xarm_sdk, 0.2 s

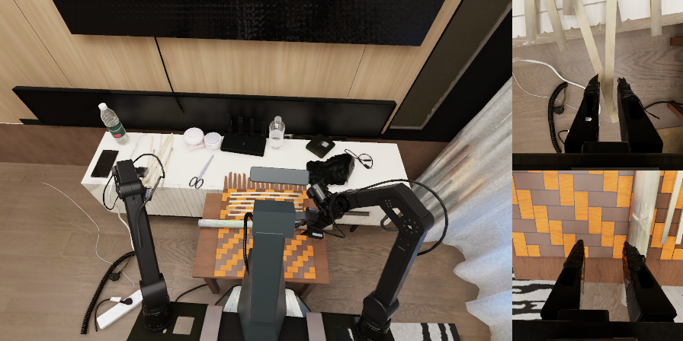R 241 -129 125, -2 38 -92, 100 4 0, 29. L 399 518 15, 37 -3 -93, -12 -99 -1, 17. Camera -147 26 1049, 56 3 -83, 6 -100 1
right.set_servo_cartesian([241.4, -128.8, 124.7, 179.9, -22.4, 92.6])
right.set_gripper_position(252)
left.set_servo_cartesian([398.7, 518.3, 14.7, -179.4, -21.7, -6.9])
left.set_gripper_position(149)

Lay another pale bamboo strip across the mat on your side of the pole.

right.set_servo_cartesian([241.4, -128.8, 124.6, 180.0, -22.4, 92.4])
right.set_gripper_position(260)
left.set_servo_cartesian([398.7, 518.3, 14.6, -179.4, -21.7, -6.9])
left.set_gripper_position(116)
